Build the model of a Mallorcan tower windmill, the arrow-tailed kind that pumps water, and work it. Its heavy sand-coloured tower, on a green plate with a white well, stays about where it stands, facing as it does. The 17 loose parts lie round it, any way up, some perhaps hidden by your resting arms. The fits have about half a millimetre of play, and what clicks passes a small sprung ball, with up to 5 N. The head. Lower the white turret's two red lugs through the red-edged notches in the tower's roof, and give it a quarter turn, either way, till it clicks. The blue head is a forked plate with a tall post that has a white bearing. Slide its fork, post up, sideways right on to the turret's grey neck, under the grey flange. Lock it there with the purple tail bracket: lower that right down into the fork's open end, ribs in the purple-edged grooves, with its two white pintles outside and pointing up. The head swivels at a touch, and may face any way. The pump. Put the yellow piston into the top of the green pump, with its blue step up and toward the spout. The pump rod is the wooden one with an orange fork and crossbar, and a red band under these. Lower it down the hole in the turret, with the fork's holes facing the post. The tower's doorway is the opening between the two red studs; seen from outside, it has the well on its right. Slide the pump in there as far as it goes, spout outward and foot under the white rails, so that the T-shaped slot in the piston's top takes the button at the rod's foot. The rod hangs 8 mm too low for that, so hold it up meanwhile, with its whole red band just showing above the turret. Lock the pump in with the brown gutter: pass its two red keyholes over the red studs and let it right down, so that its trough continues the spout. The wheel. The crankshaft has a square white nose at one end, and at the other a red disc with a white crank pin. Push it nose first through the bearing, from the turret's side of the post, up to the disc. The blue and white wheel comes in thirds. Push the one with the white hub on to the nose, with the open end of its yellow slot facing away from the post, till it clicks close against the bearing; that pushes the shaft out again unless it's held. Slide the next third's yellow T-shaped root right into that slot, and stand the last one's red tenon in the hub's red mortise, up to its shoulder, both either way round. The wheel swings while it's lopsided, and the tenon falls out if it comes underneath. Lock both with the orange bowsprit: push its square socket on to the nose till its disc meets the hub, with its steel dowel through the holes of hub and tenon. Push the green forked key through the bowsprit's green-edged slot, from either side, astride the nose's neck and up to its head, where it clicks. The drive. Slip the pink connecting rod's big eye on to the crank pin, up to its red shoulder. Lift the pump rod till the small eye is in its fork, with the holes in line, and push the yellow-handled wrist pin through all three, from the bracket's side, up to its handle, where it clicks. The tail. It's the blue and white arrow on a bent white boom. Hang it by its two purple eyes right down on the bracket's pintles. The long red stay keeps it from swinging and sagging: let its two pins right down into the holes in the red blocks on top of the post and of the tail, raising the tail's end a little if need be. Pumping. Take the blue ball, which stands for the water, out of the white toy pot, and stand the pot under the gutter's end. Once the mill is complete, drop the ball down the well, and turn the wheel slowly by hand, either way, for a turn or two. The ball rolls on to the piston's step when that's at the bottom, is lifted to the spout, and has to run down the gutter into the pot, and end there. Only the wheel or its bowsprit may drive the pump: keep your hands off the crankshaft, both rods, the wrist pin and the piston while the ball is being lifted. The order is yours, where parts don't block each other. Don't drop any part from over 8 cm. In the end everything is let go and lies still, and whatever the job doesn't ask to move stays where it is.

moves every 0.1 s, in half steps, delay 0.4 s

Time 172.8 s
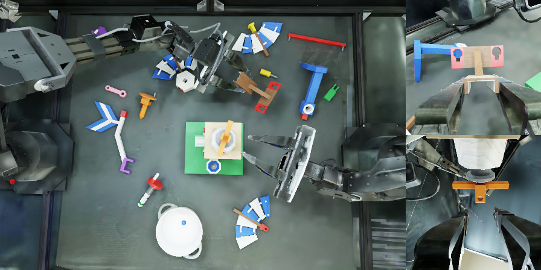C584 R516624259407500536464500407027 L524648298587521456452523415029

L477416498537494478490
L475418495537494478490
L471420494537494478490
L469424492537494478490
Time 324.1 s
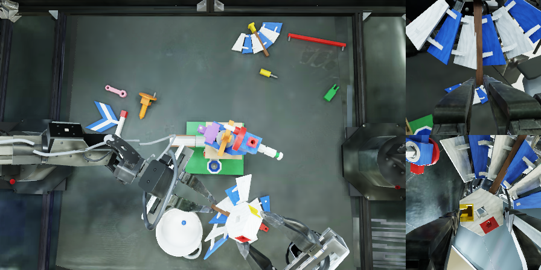C584 R514600227426508566438529427059 L503625228586518453455484412008

hold
R503500500
R506498498
R509498495
R508500493
R509500495
R509498495
R509500495
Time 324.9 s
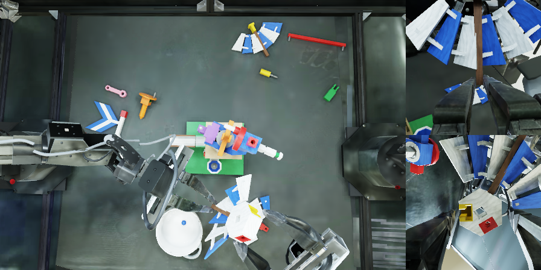C584 R514600226425508566438529427060 L503625228586518453455484412008

R509500495
R509498495
R509500495
R509498495
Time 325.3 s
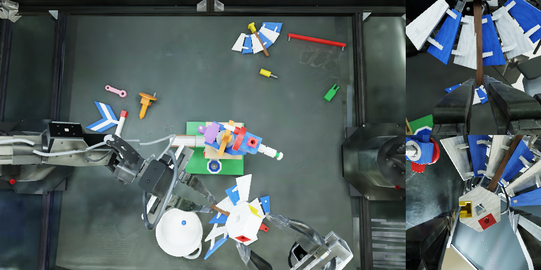C584 R515600225425508566438529427060 L503625228586518453455484412008

R509498495
R507498496
R506498498
R504498499
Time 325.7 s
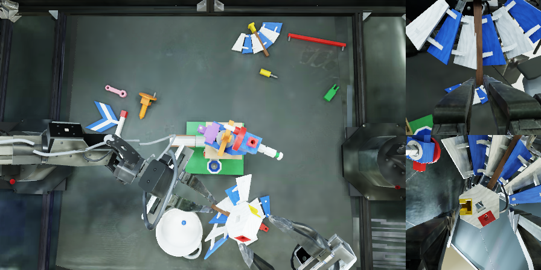C584 R516600224425508566438530427060 L503625228586518453455484412008

hold
hold
hold
hold
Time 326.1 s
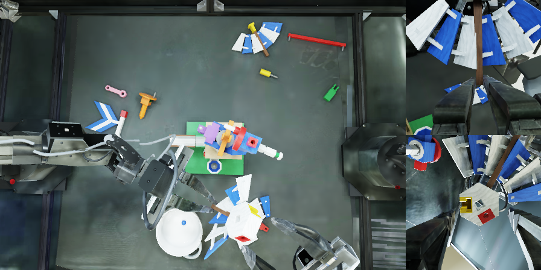C584 R518600224426508566438530427060 L503625228586518453455484412008

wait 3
R495498504499500498500
R492496507
R488496511497500497500
R488492513
R488494513497500497500
R492494512
R492494509
R492494509497500497500
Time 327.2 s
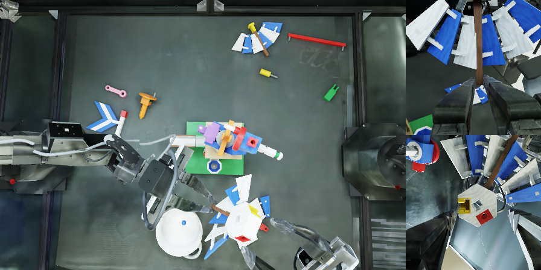C584 R517601224425509565439530426060 L503625228586518453455484412008

R491494511
R489494509
R491492511499500498500
R491494511
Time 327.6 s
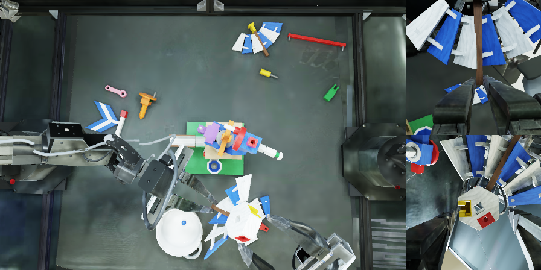C584 R516601225425511565440530426060 L503625228586518453455484412008

R491494511497500497500
R491494508
R491494511
R491494511
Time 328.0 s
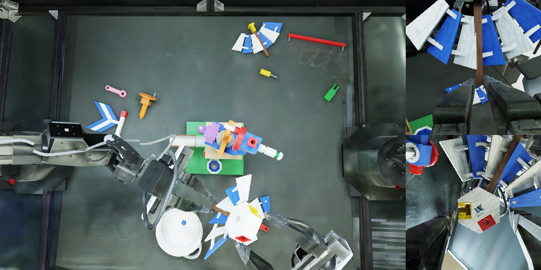C584 R514600226425513565441530425060 L503625228586518453455484412008

R491494511
R492494509
R494494508
R494494505
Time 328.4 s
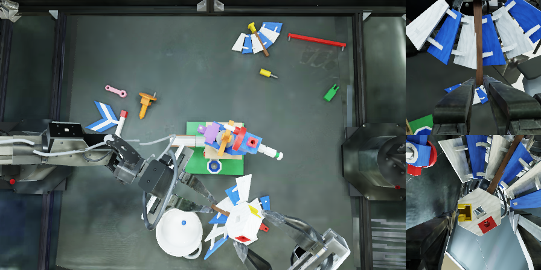C584 R514600227425514564441531425060 L503625228586518453455484412008

R495494504
R497492505
R495492504
R497494505
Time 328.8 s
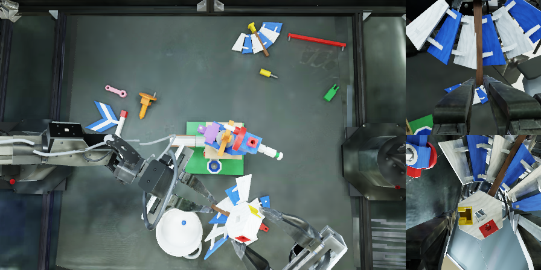C584 R513601228425515565441530425060 L503625228586518453455484412008

R497496503
hold
hold
R500500500500500500460
R500498500500500500460
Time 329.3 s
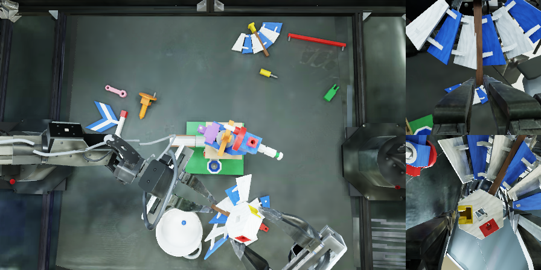C584 R512600228425514565441530425060 L503625228586518453455484412008

R500500500500500500460
R500500500500500500460
R500500500500500500460
hold
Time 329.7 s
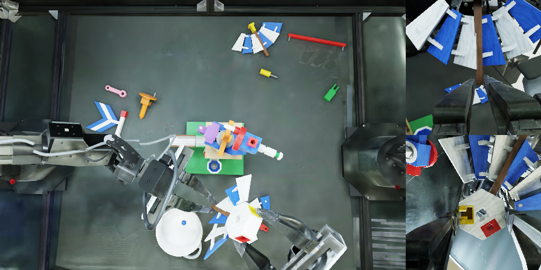C584 R512600228425514565441530425050 L503625228586518453455484412008

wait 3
L500500500500500500514
L499498498500500500514
L500498500500500500511
hold
hold
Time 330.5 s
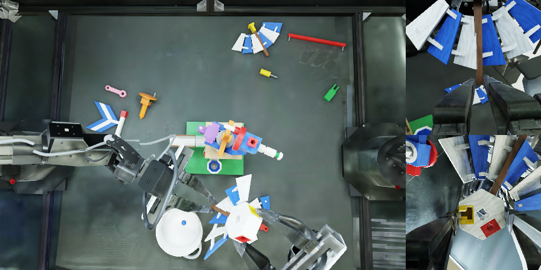C584 R512600228425514565441530425050 L503625228586518453455484412009

hold
hold
L487498506
L476496513
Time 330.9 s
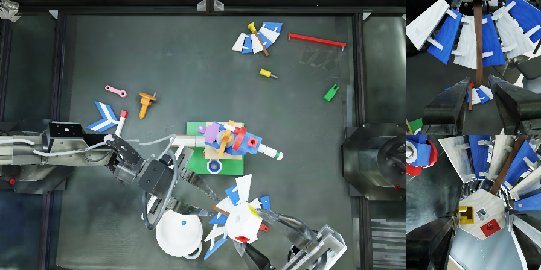C584 R512600228425514565441530425050 L503625228586518453455484412020

L478496511
L479500518
L479500518
L478502517
L481502514
L482502513
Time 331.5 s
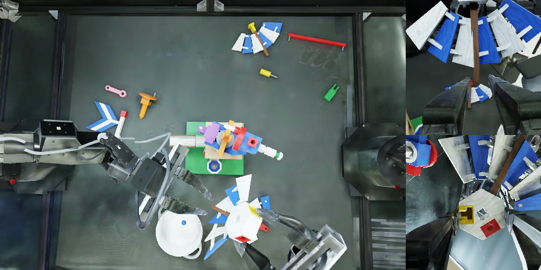C584 R512600228425514565441530425050 L500623229586518452454484412020

L482502513
L483506514
L488504511
L491506508
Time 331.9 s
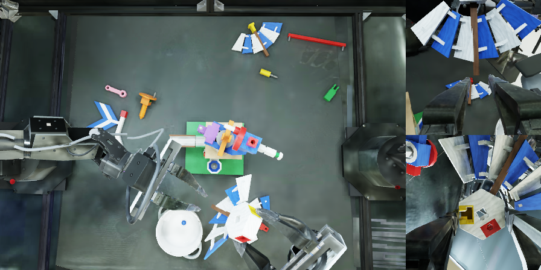C584 R512600228425514565441530425050 L496622231586517452454484412020

L494506505
L497508505
L497508505
L497506505
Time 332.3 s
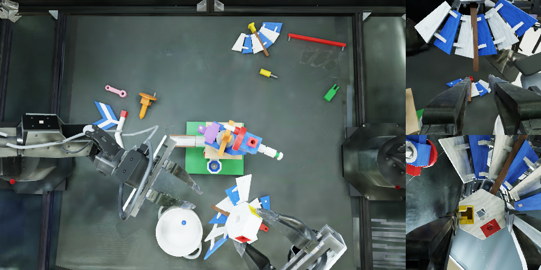C584 R512600228425514565441530425050 L495622232586517452454485412020

L498506504
L500502503
hold
hold
hold
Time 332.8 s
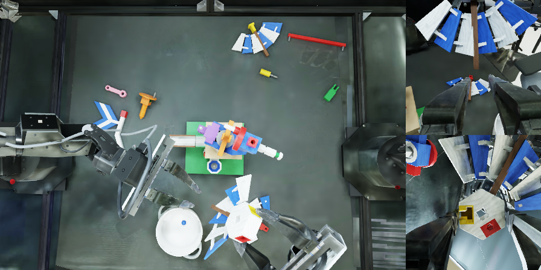C584 R512600228425514565441530425050 L494622233586518452455484412020

hold
R505500496 L502492506
R509498492 L505480512503500500500
R514498488 L509468516
R515498484 L514458517505498496500
R515498484 L514458517505498496500
R515498484 L513456515505500496500
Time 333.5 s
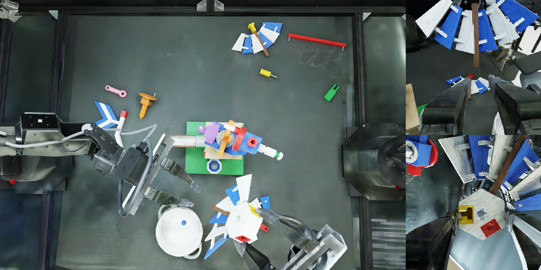C584 R513599228426514565440530426050 L494623233586519452455483412020

R517498486 L513456518506500495500
R515498484 L513456518506498495500
R517498483 L514456519506498495520
R517498483 L516458518505498496520
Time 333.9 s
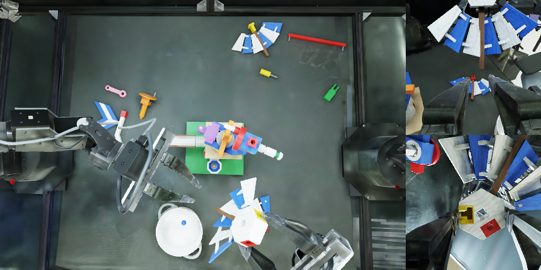C584 R515599226426514565440531426050 L495618236586520453456484412020

R517498483 L514456519505498496511
R517498483 L514456519505498496500
R517498483 L511456519506498495500
R515498484 L513454518506498495500
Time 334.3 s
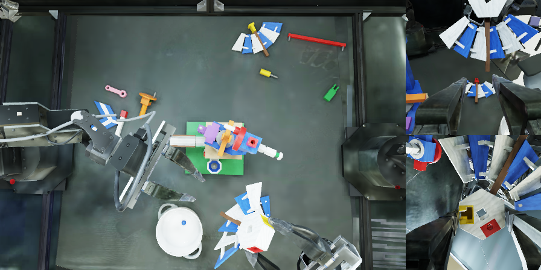C584 R517599224426514565440531426050 L496613239586521454456486411039

R515498484 L513454521506498495500
R515498484 L513454521506498495500
R512500489 L510464515503498495500
R514504501500498494490 L512470516505498496516
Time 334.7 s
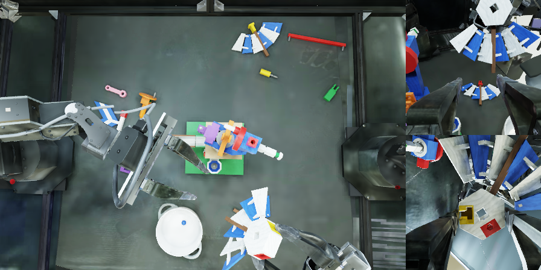C584 R520598222426514565440530426050 L497608241586522455456487411040

R517510514501498492490 L514470522506498495516
R520516523501496489490 L518468530509498495509
R519518525502496487490 L518470532507498496500
R521520527501496486490 L519474534506496498500
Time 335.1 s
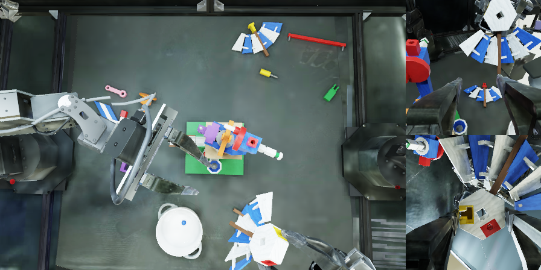C584 R522598221426514565441531426050 L498604244587523455457489410047

R519522528501496486490 L519478534506496498500
R517520525501498489490 L519478528506496498500
R517520525501498489490 L517488525506498498500
R516522528502498487490 L515498524505498496500
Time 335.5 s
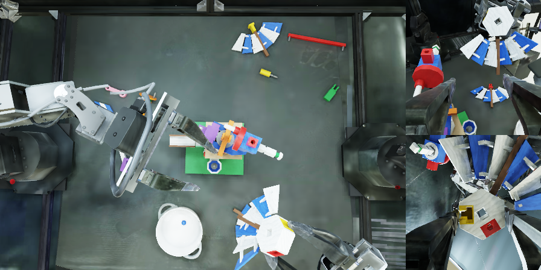C584 R525599225425519564444534424050 L499601249587524457458493410055

R516522528502498487490 L515502524505498496500
R518524530502498487490 L516500528505496496500
R519522528502496487490 L518500527505496496500
R518524527502496485490 L518500527505498496500
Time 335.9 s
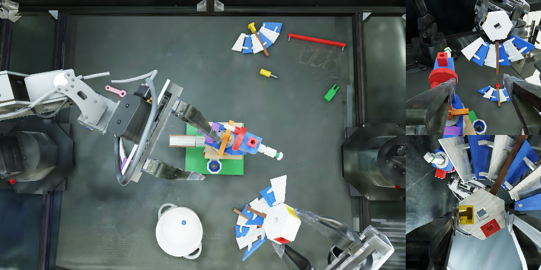C584 R528600229425523562447536423050 L501600253588525459459495409055

R515522524502498487490 L515500524505498496500
R515522524502498487490 L514498522505498496500
R517524525502498487490 L514500522505498496500
R518524527502496487490 L516502521505498496500
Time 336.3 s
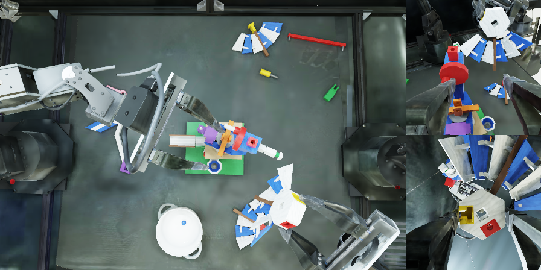C584 R530602233426527561451539422050 L502602256588526460460497409055

R516524528502496485490 L515502524505498496500
R517524525502498485490 L515500524
R515524524502498487490 L514496522505498496500
R510522515502498490490 L512494516
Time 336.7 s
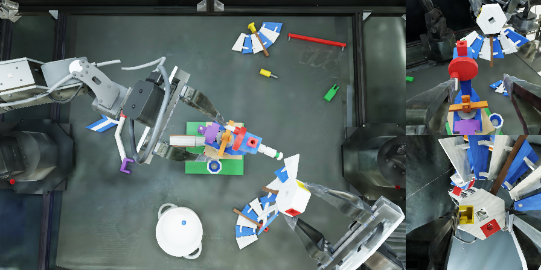C584 R533603238427532560454542422050 L503605259588527461460500408055

R507520515503498492490 L511492509
R507522515502498490490 L508488503
R507522515504498489490 L508488503
R509522516504498489490 L508488503
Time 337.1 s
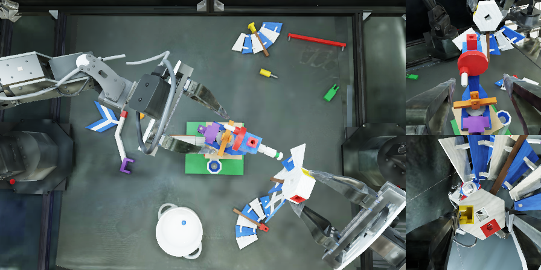C584 R536605242428536559458544421050 L505607262588527462460501408055

R509522513502500490490 L508486503
R508520512503500492490 L507490505
R506520510503498492490 L504494502
R505520509503498492490
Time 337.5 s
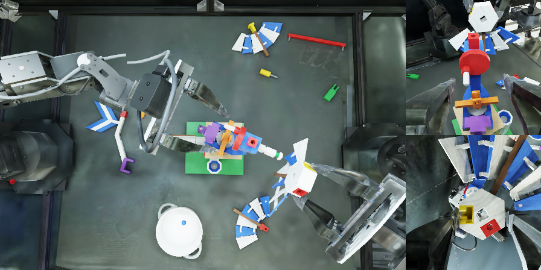C584 R537606245428539558461546420050 L505607263589527462460502408055

R505520509503498492490
R504520507503498492490
R504518507503500492490
R500518506502500493490
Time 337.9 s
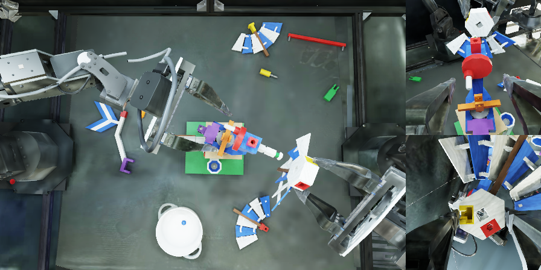C584 R538607247429541557462547420050 L506606263589526463461503408055

R494516502503500495490
R493516501503500495490
R491516502503500495490
R490516501505500496490
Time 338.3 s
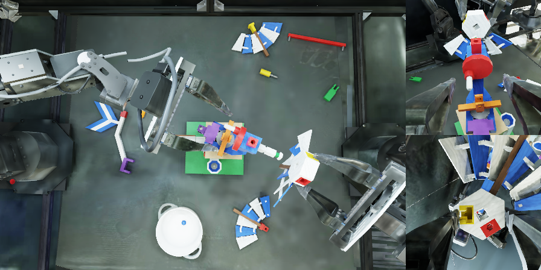C584 R539607249429542557463547420050 L506605263589526463461503408055

R490514501505500496490
R489514499505498496490
R489514499503498495490
R489512499505500496490
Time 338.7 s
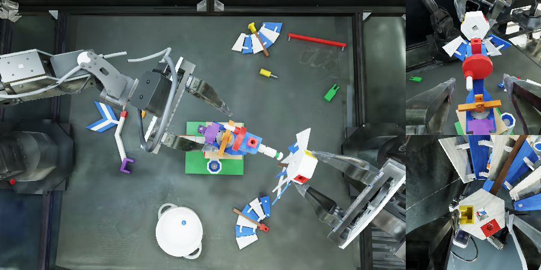C584 R538607250430542557463547420050 L506605263589526463461503408055

R492514499503500495490
R493512495
R496510495
R496512495
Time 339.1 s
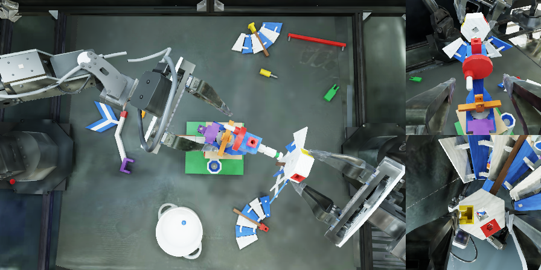C584 R537608250430542557463548420050 L506605263589526463461503408055

R496510495
R496508495
R497506497
hold
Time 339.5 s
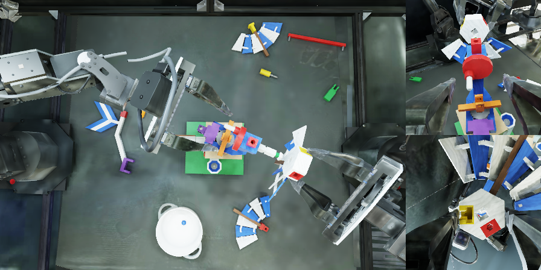C584 R536608251430542558463548420050 L506605263589526463461503408055

hold
hold
hold
L515502493
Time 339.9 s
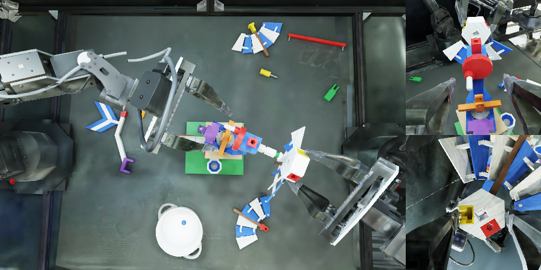C584 R536609250430543558465549421050 L506605263589526463461503408055

L528508489
L529506488
L527506485
L522502486
L521500487
L518502487
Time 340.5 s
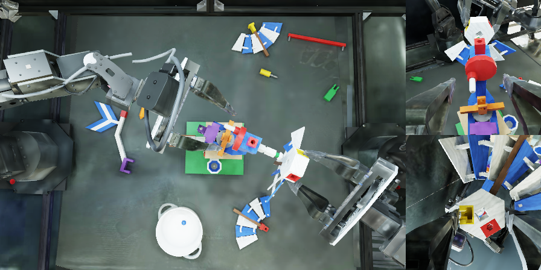C584 R536609250430543558465549421050 L509607263589526463462502408055

L516500488
L515500487
L515500490
L509498492
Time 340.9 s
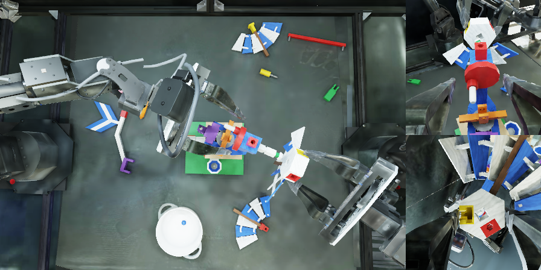C584 R536609250430543558465549421050 L512608262589526463462502408055

L506496492
L503494495
L502494493
L500496494502500499460
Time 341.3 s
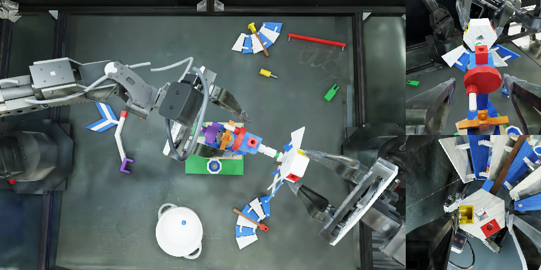C584 R536609250430543558465549421050 L514609261589526463462502408055

L500498494502500499460
L500496494500500500460
L500496500500500500460
L500496500500500500460
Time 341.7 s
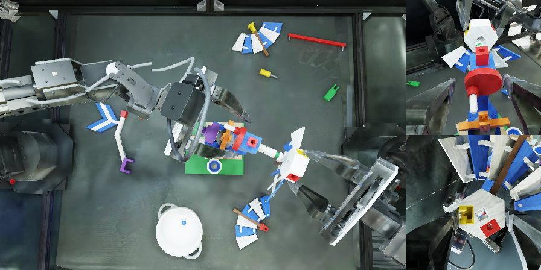C584 R536609250430543558464549421050 L515608261589526464462502408049

L499498498500500500460
L499496498
hold
hold
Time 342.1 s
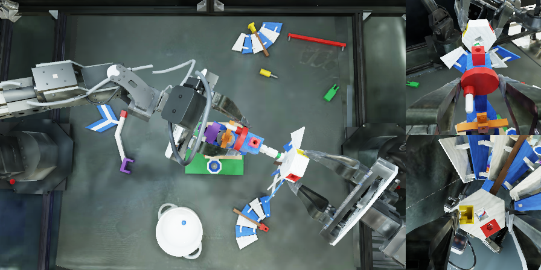C584 R536609250430543558464549421050 L515609260589527463461503408041

hold
L500498494
L502496493
L502498493
L501498492
L500498494
L500496494
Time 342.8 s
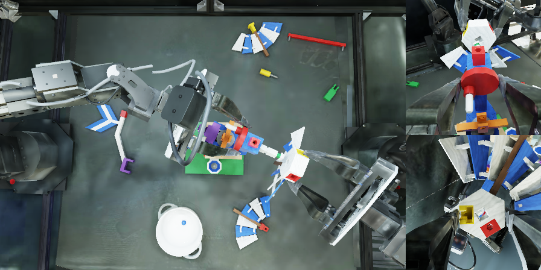C584 R536609250430543558464549421050 L515609260589527464462503408041

L500496494
L499498493
L500496494
L500498494
L499498496
L499498496
L500496497
L500496497
L500496497
L500496497
L500498497
hold
L500496497
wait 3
L500496497
hold
R498500501
R495498504500502503490
R494498505
R491498505
R491498505498502501490 L500498497
R491500505
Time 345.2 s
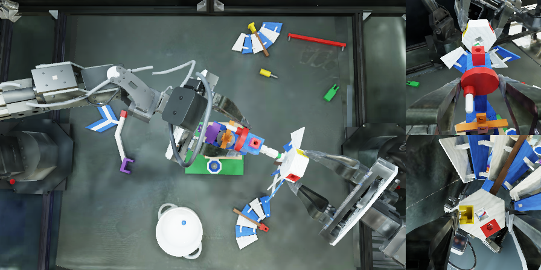C584 R536609250430543558464549420050 L515609260589527464462503408041

R493498501
R494496500
R496494498
R497494500
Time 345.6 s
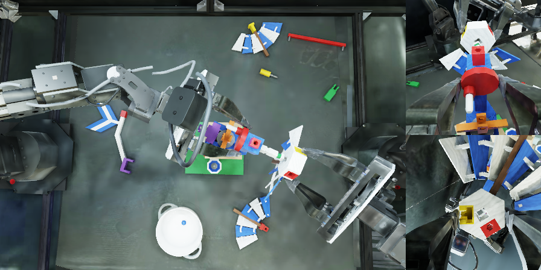C584 R535609251431543558463549421050 L515609260589527464462503408041

R496496498
R496496498
R497494497
R499496498
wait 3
